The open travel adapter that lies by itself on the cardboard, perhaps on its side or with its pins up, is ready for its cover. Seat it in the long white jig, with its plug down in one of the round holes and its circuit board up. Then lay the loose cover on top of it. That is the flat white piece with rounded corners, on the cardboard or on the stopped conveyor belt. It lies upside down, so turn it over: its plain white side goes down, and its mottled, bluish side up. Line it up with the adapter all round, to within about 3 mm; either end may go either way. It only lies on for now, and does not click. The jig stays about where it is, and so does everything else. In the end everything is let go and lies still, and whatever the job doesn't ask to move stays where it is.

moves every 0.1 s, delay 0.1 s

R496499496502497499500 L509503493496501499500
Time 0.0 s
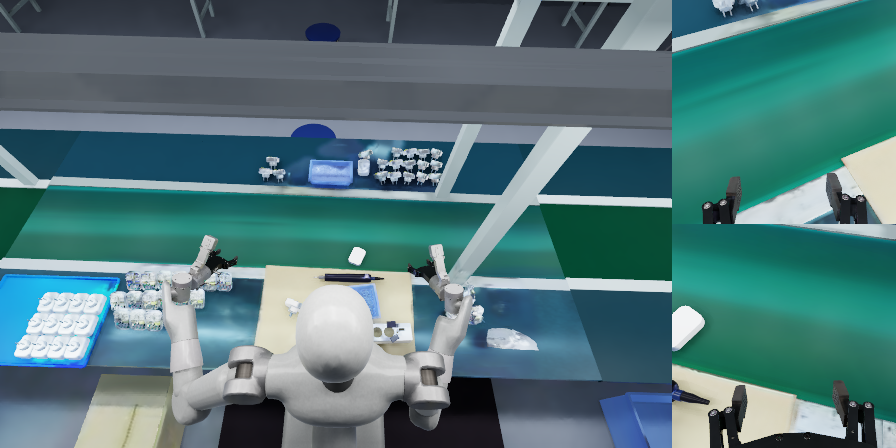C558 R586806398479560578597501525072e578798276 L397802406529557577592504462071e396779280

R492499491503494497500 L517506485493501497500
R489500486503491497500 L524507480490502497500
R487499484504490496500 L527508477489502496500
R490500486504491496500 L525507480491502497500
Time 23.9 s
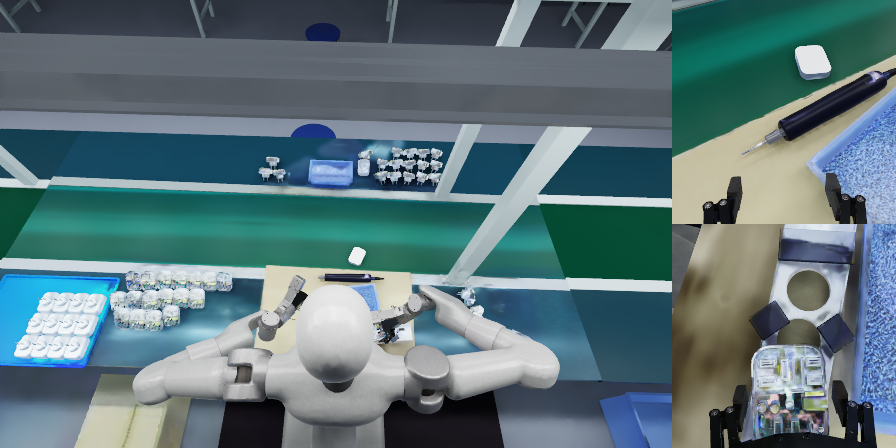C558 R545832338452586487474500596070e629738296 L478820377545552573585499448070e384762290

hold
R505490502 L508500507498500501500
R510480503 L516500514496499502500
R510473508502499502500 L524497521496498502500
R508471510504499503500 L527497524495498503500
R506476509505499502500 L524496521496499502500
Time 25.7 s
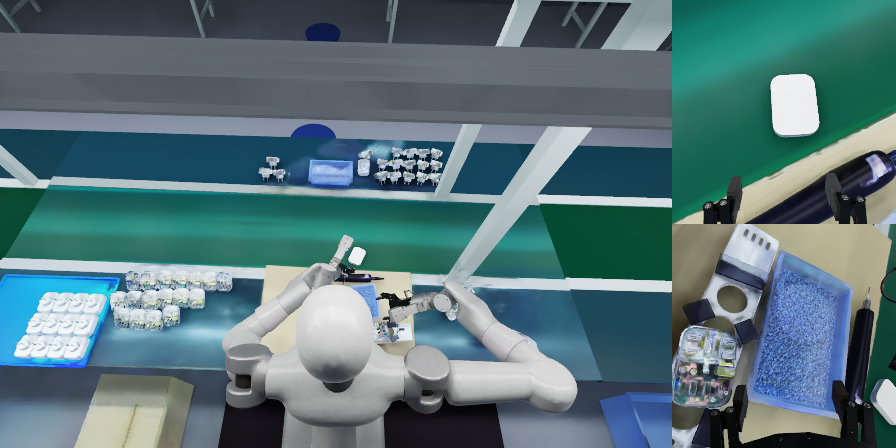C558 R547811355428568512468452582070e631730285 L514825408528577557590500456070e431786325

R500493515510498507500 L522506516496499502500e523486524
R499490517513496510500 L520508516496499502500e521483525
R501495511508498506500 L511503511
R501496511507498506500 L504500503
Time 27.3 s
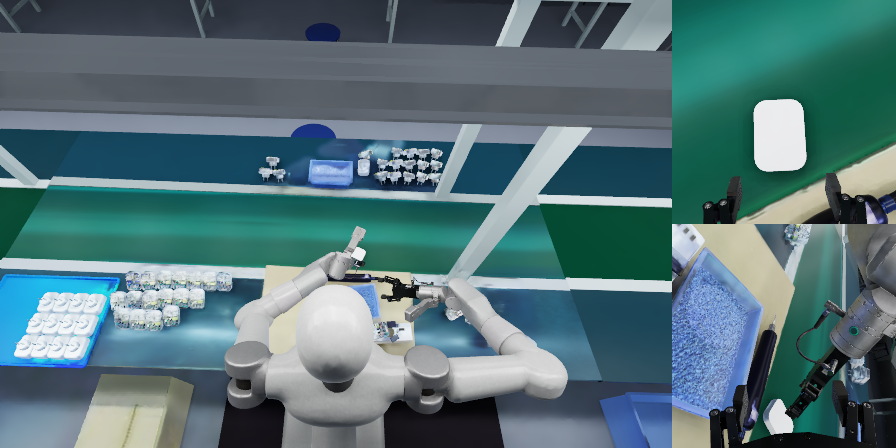C558 R546801370410536524479416549070e630735291 L523828414525582552590500457070e440777337

R501499502
hold
hold
hold
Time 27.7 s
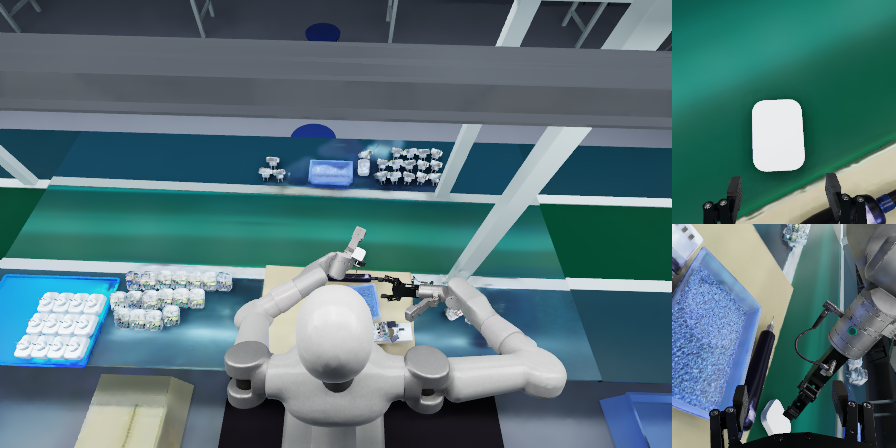C558 R546801370410536524479415549070e630735292 L523828414525582552590500457070e440777338

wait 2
L501509504
L502517509
L504522511
L504520511500499501500
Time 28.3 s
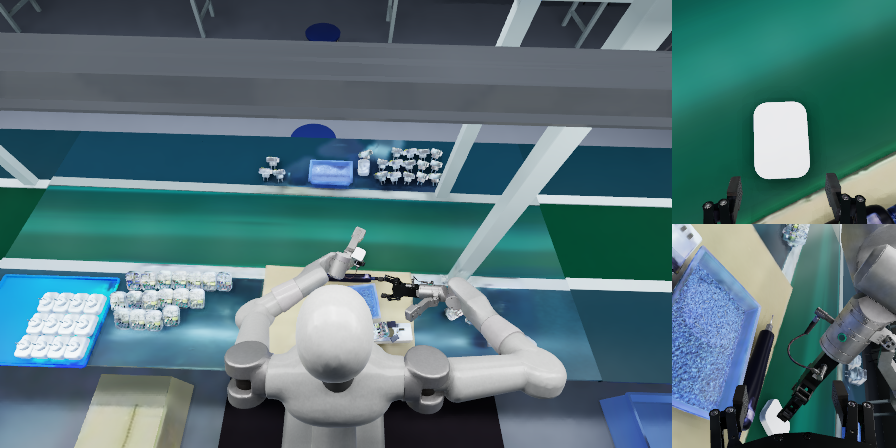C558 R546801371410536524479415549070e630735292 L524832417525582552590500457070e442776338

L504517509
L505513507
L504511507
L503508506
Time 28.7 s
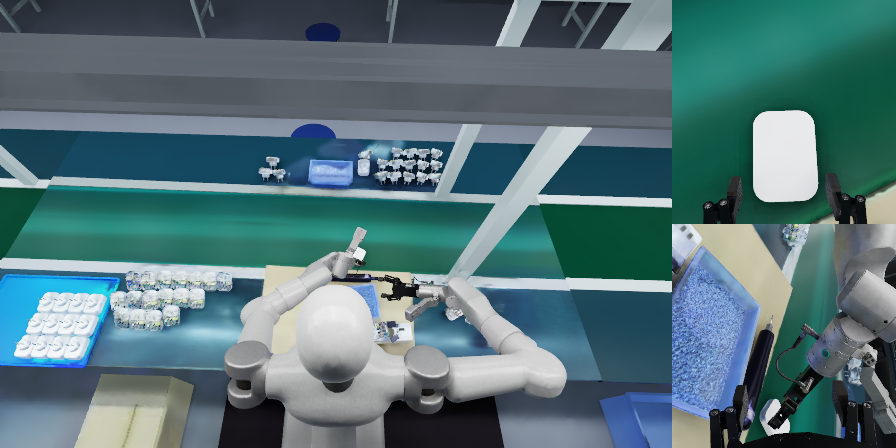C558 R546801371410536524479415549070e630735292 L525839421524582552591501458070e446775340

L503506504
L503505503
L503505503
L503505503
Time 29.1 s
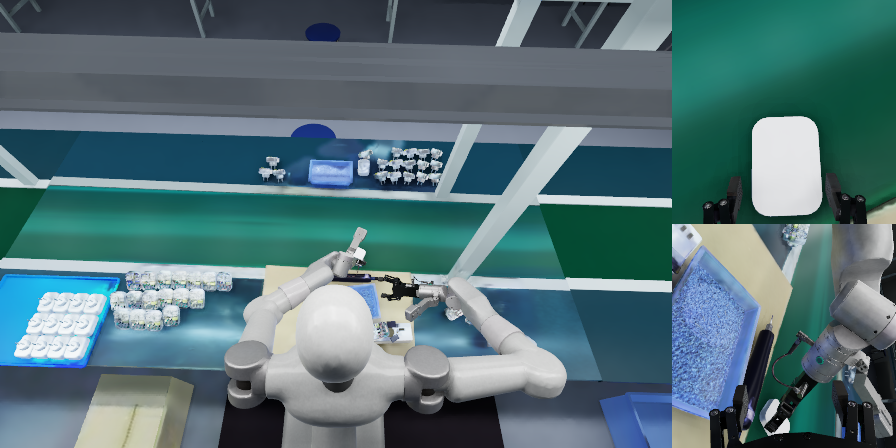C558 R546801371410536524479415549070e630735292 L526842422524582552591501458070e448775340

L503505504
L503504503e502494505
L502501501e500495504
hold
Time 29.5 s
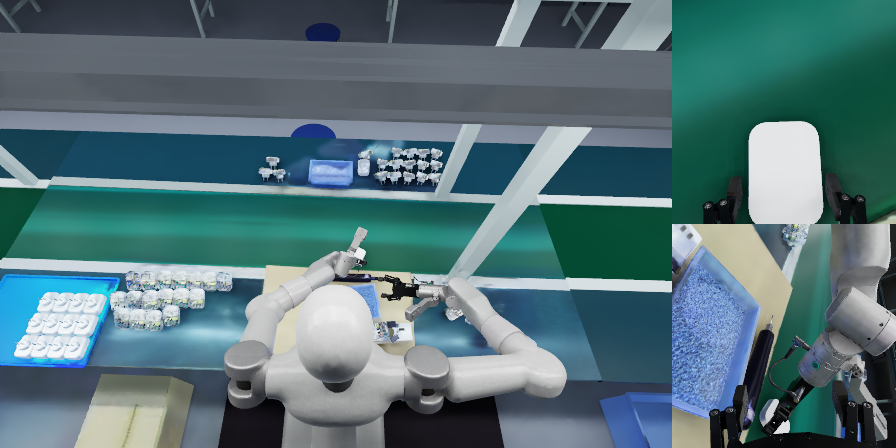C558 R546801371410536524479415549070e630735292 L527844424524582552591500458070e450773341

hold
hold
hold
L501500500500500500477
L501500500500500500477
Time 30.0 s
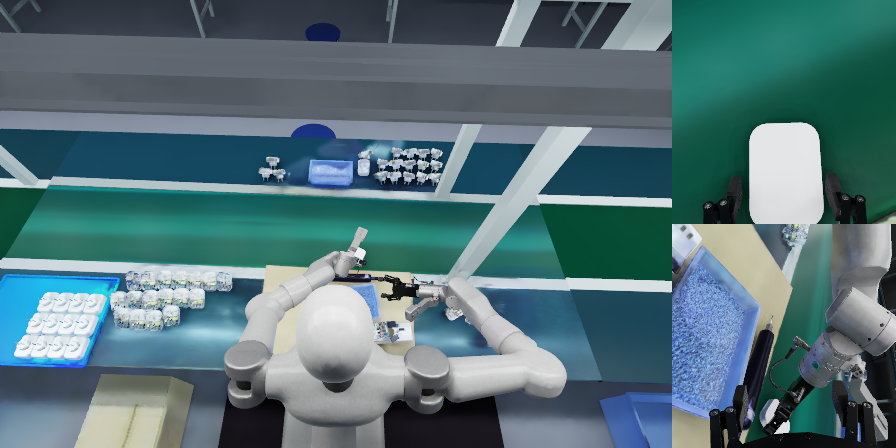C558 R546801371410536524479415549070e630735292 L527844424524582552591501458066e450773342

L501500500500500500485
L500500500500500500495
L500500500500500500495
L500500500500500500495
L500490500500500499505
L500480500
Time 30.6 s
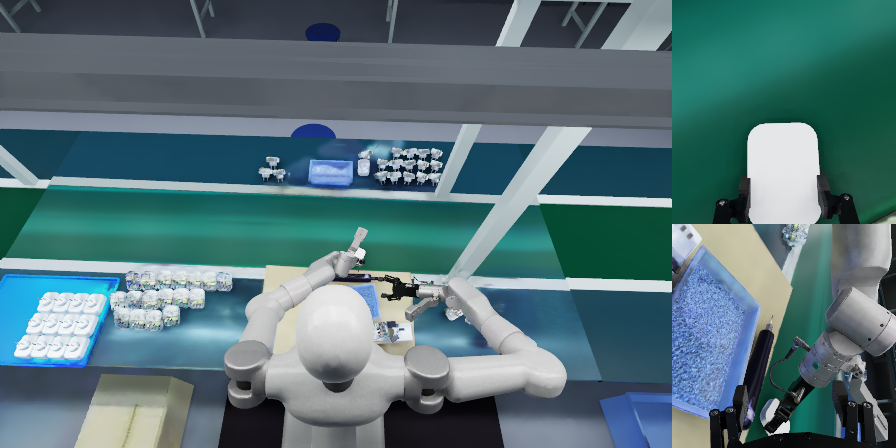C558 R546801371410536524479415549070e630735292 L527843424524582552591501458053e449773342

L501469500495502493500
L502463500491503487500
L497474505496501492500
L498479498495501491500
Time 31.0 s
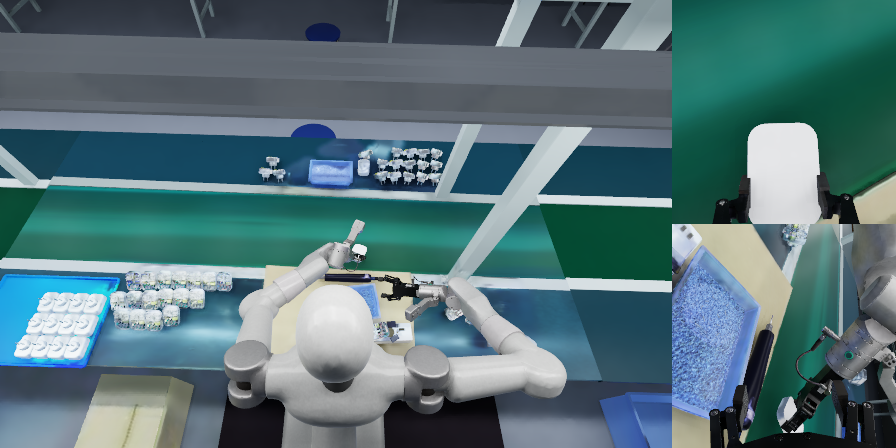C558 R546801371410536524479415549070e630735292 L527833423533583545589488456053e444771343

L501477487490503486500
L496475485489503484500
L496478481490503485500
R498499501502500502500 L495482478489503485500
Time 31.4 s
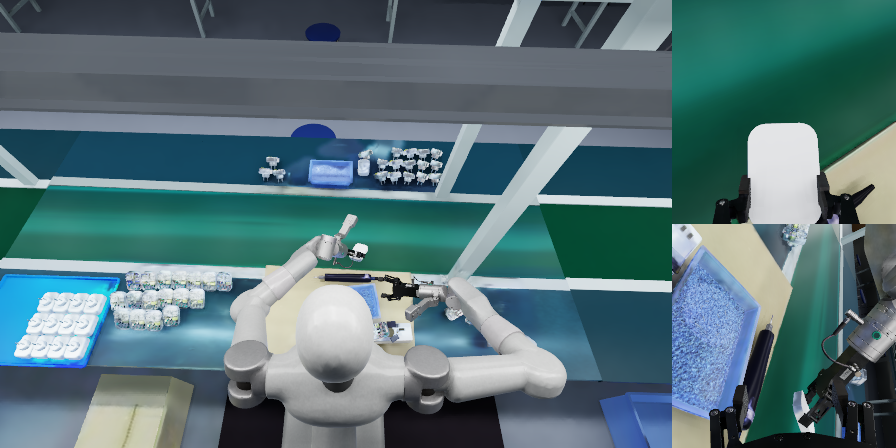C558 R546801371410536524479415549070e630735292 L527823418550581531583466456053e436770343

R496499502504499503500 L496483476489503484500
R494499503506498504500 L495483478489503484500
R492498504508497506500 L496483477489503484500e476495494
R491498504509497507500 L496482478489503485500e476493495
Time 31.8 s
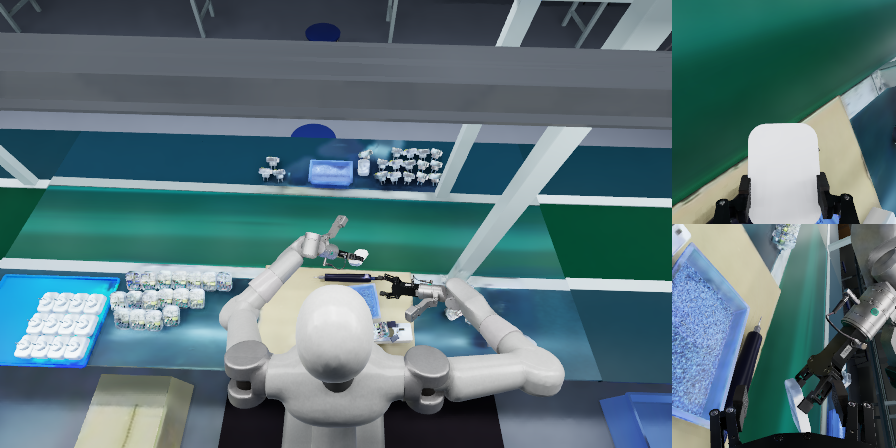C558 R545799372408529525483410541070e629737293 L526816407569571515570440460053e428771339

R490498505509496508500 L494482478489503486500
R490497505510496508500 L496481477489503485500
R489497506510497508500 L495483477489503485500
R489498506510497508500 L495483477489503484500e483495493
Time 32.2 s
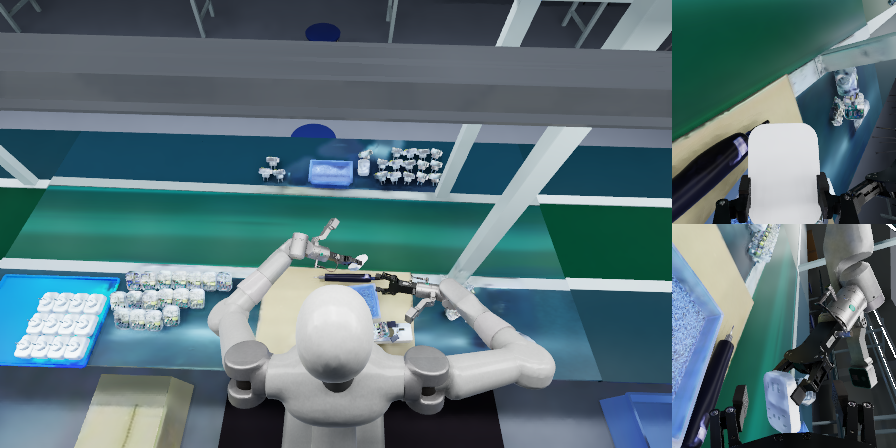C558 R542797375404515524492404526070e627742298 L524808398583556500553421469053e420770337

R489498506510496508500 L496482477489503484500e482493495
R489497506510496508500 L494484478489503486500
R490497505509497507500 L496484479490503487500
R493499503505498504500 L497491486493502491500
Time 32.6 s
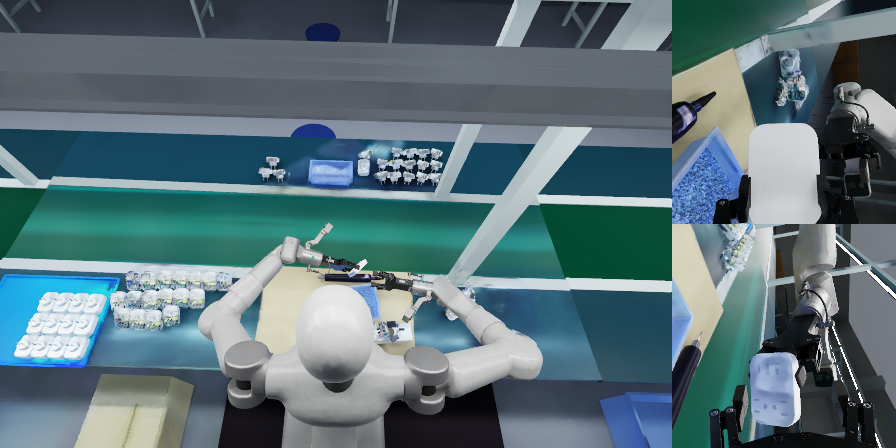C558 R538796377402501520502401510070e624749303 L522800388593535488533407482053e414769334

R495500503504499503500 L498492489494502492500e492493500
R495499503505499503500 L498491489494501492500e491490502
R495500502504498503500 L496494491495501495500
R496499501503498503500 L498493491496501495500
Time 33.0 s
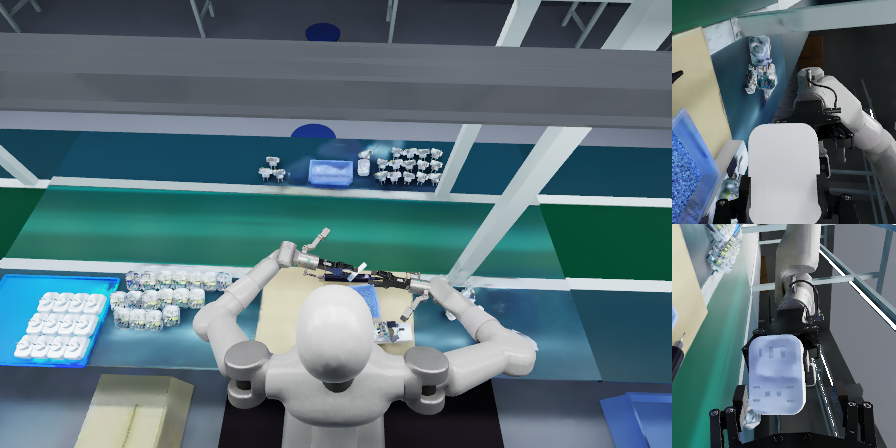C558 R537795379402495518506400503070e622752306 L521797384596523483522403490053e411768333

R496500501 L499494493497501495500
R497500501502500501500 L499495494497501496500e495491503
R497500501502499501500 L499495495497501496500e494488505
R497500501502499501500 L498496496498501497500
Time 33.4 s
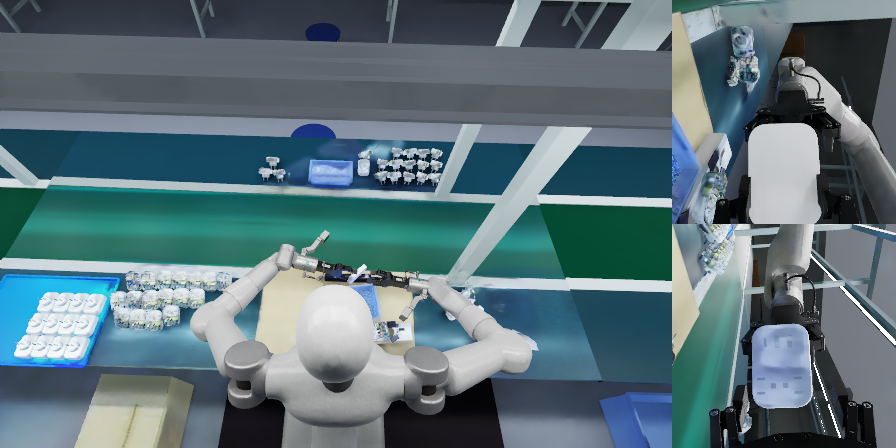C558 R536795379402492517509400500070e621753308 L521795380597516481515401495053e410767333

R497499501502499502500 L499496496498501497500
R498499501 L499496496498500497500
R498500500 L499499497e497494502
Le497493503
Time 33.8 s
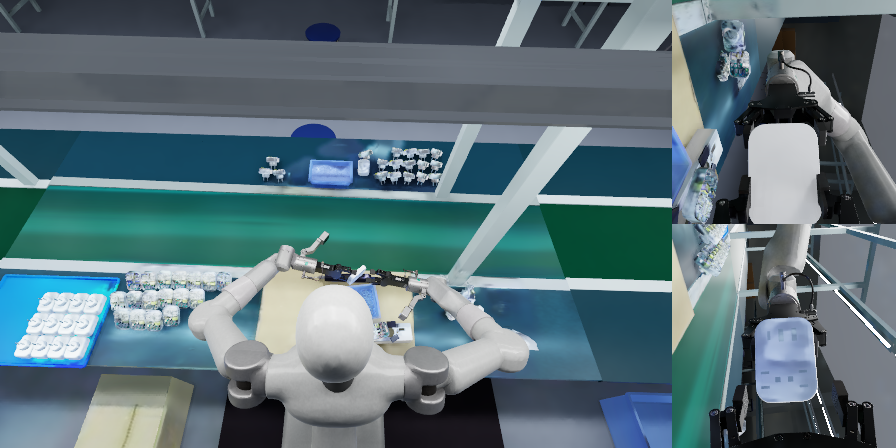C558 R535794380402489516510401498070e620754309 L520793379597512480511401497053e409765333

hold
L500497500
L500497500
L500498501
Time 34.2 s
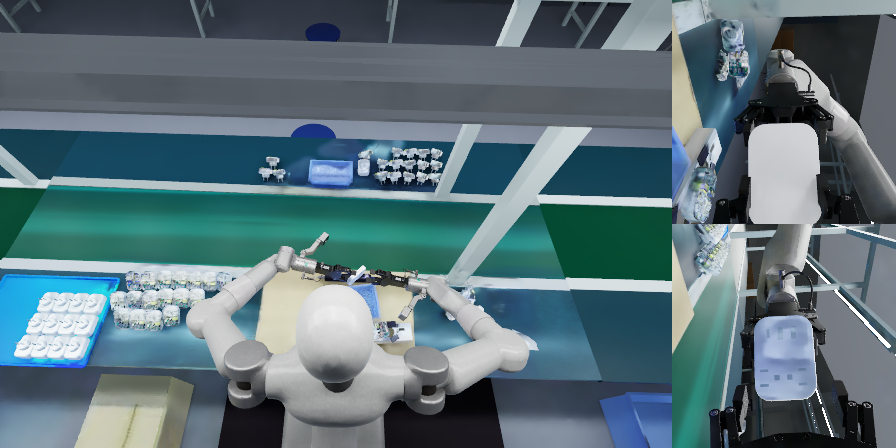C558 R535794380402489516510401498070e620754309 L520793379597511480511401497053e409764334

hold
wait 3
R492500503501500500500
R486500505
R489499503
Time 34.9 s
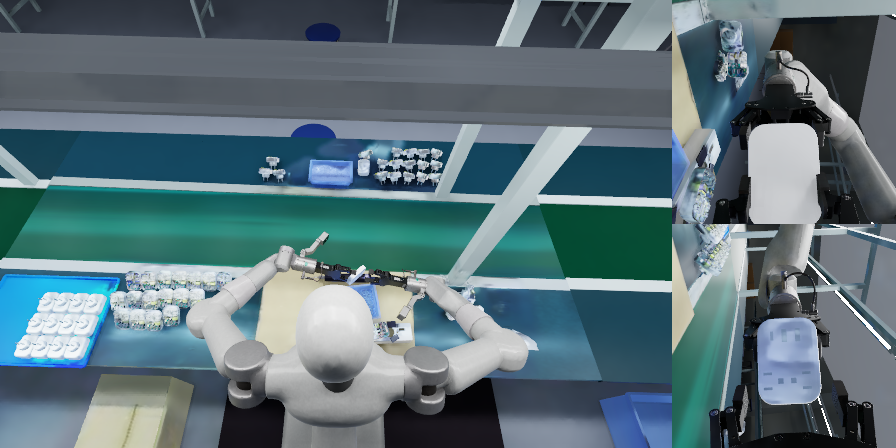C558 R533795380402490515510401498070e620755309 L520793379597511480511401497053e409764334

R491498502
R491498503
R491497502
R493497502
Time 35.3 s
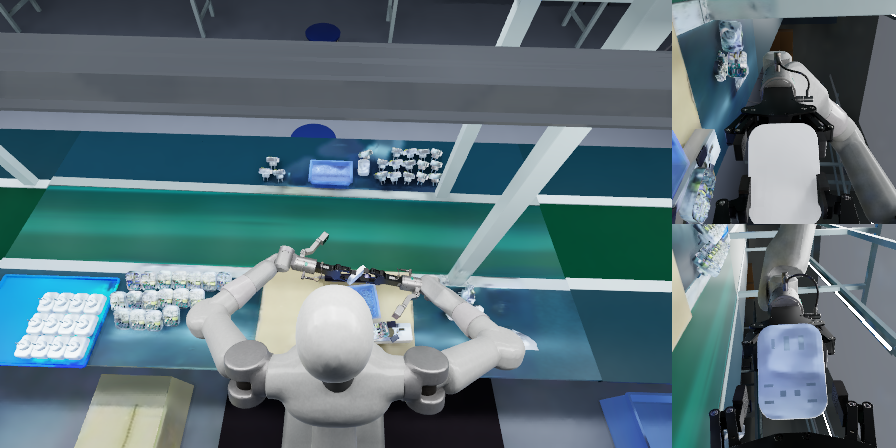C558 R529794381402489515510401498070e618756311 L520793379597511480511401497053e409764334

R496498502
R496498502
R495498502
R493498502
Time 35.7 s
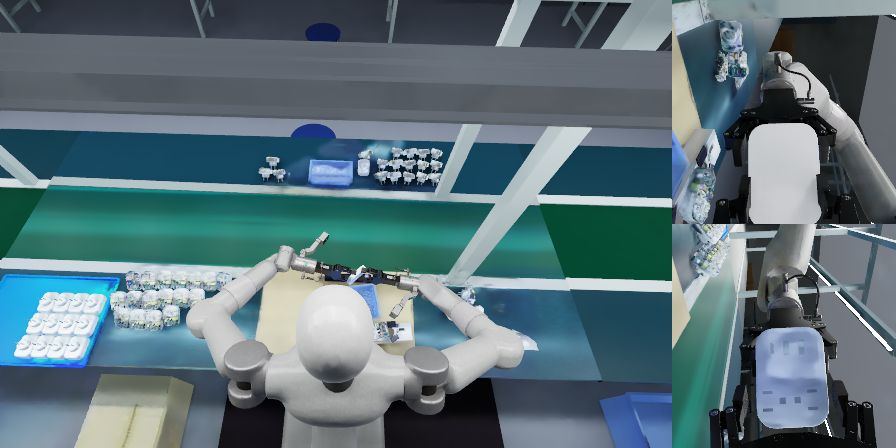C558 R527794381402489515510401498070e618756311 L520793379597511480511401497053e409764334

R495498501
R498498501501500500478
R500499501501500500478
R500499501500500500485
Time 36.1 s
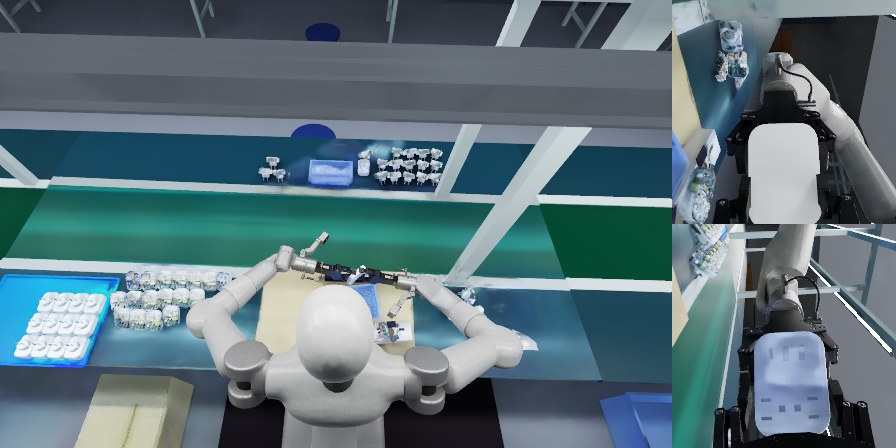C558 R525794381402489515510401497058e618757312 L520793379597511480511401497053e409764334

R500499501500500500495
R500500501500500500495
R500500501500500500495
R500500501500500500505
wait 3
L500500499500501500518
L500500499500501500518
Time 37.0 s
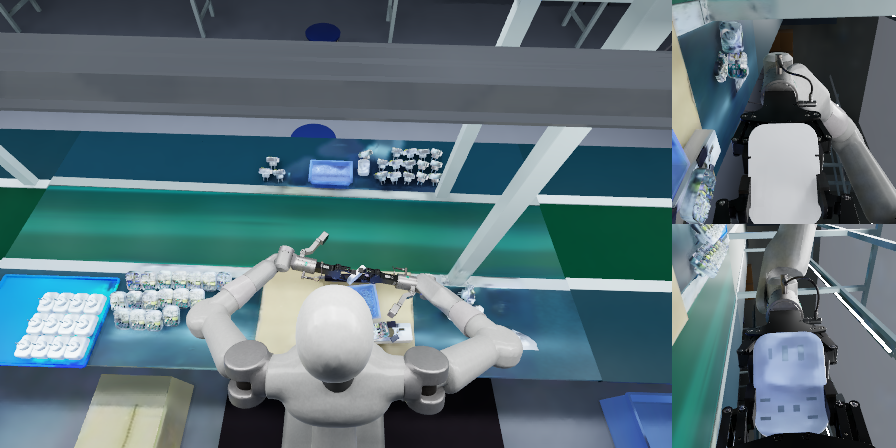C558 R525794382402489515510401497053e618757312 L520793379597511480511401498055e409764334

L500501501500500501513
L499502501
hold
hold
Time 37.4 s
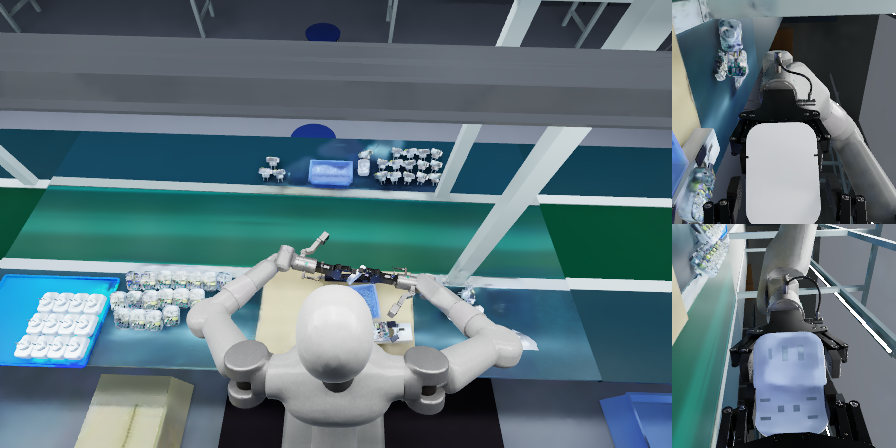C558 R525794382402489515510401497053e618757312 L520793379597511479511401497070e408763334

hold
L487499502
L475497505
L466496508
L465495507
L467496507e486482499
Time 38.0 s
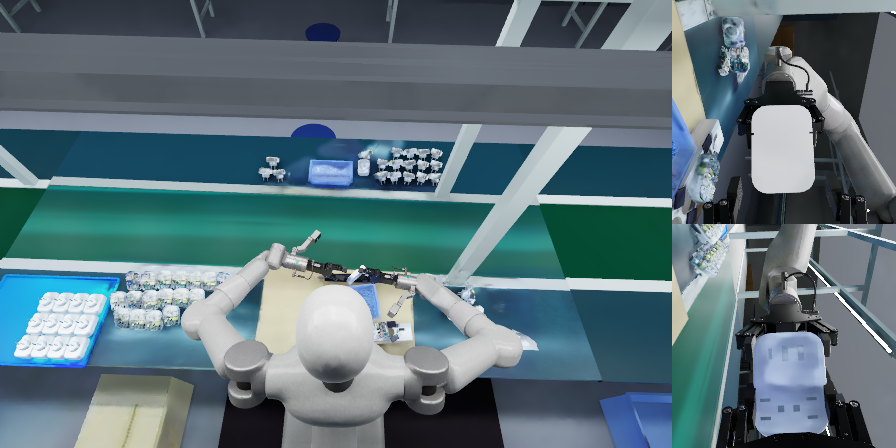C558 R525794382402489515510401497053e618756312 L510792380597511479511401498070e405761332

R504501497497501498500 L470495506e487480500
R507503494493501496500 L469497505
R511505489489502493500 L482498503
R514506487486503491500 L494500502
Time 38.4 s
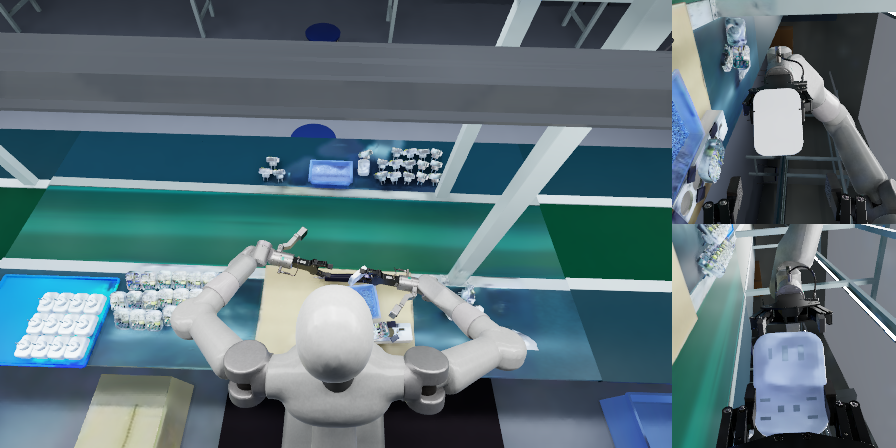C558 R527795380402494517507400504053e620754309 L498790383597511479511401497070e400756332

R517506485485503490500 Le498488505
R517506485485503489500 Le498485507
R516505484485503489500
R516505484486503490500
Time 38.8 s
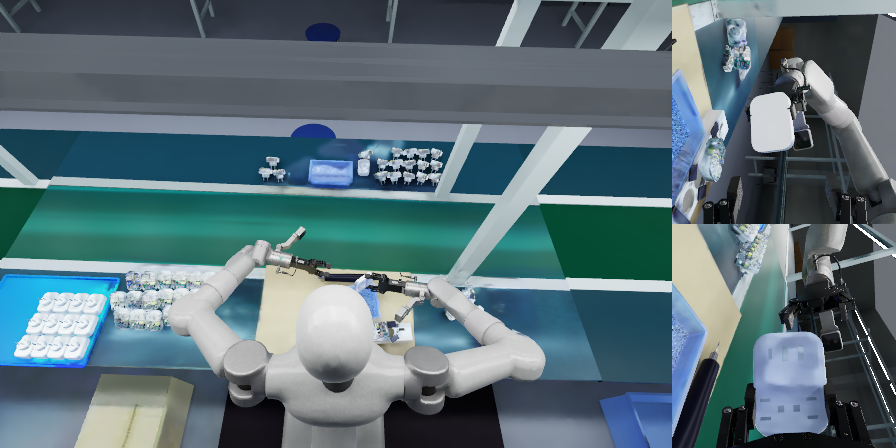C558 R533798375403512522494404527053e626745301 L497790383597512479511401498070e400752333

R517505485485503490500
R517506485485503490500 Le499487506
R516505485486503490500 Le500484507
R516505485485503490500
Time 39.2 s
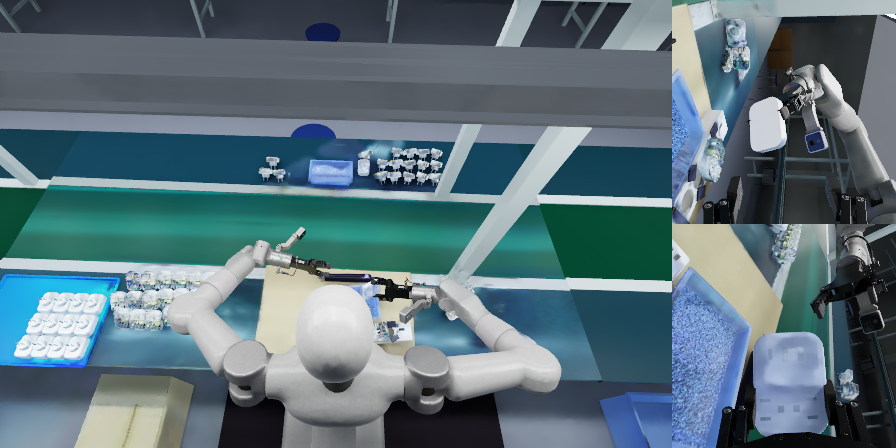C558 R540801369407531522483415550053e629738294 L497790383597511479511401498070e400751334

R516504485485503490500
R516505485485503490500
R516505485485503490500
R516505486486503490500 Le501486506
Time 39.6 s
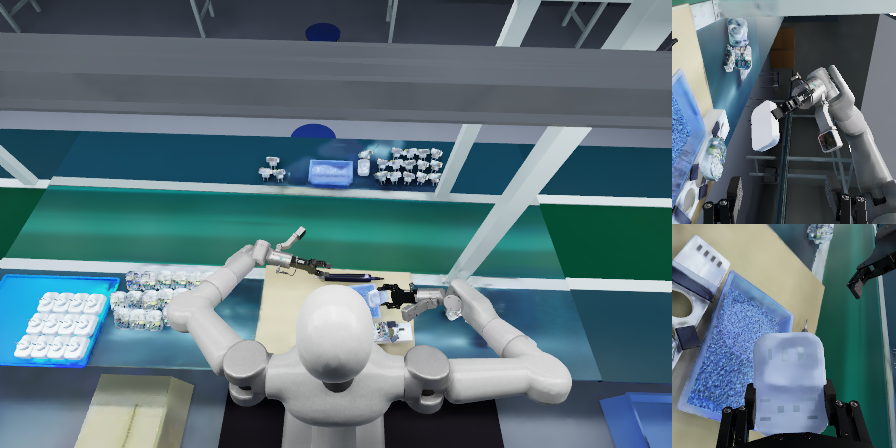C558 R546804362414548517476432569053e630732288 L497790383597512479511401498070e400749334

R516505486486503490500 Le501485507
R516504486485503490500
R515504486485502490500
R515504486486502490500
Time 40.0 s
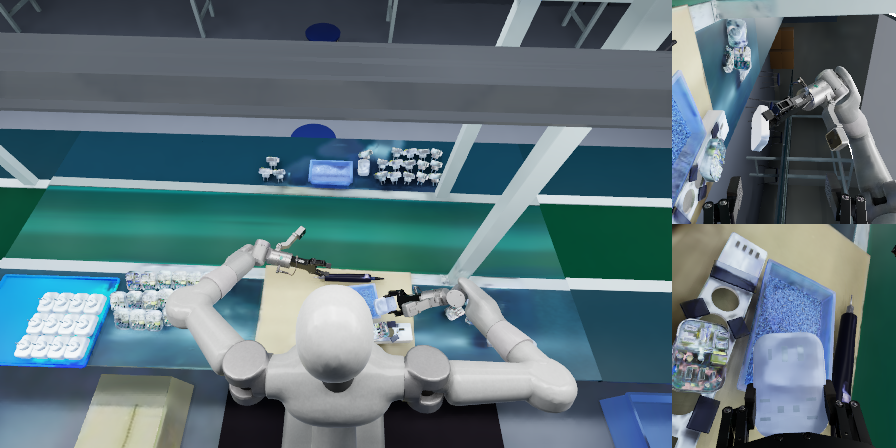C558 R553807356423563507471455584053e631730284 L497790383597512479511401497070e400746336

R515505486486503490500
R515506486485503490500 Le502488505
R513508487486503491500 Le502488506
R511509490490502493500
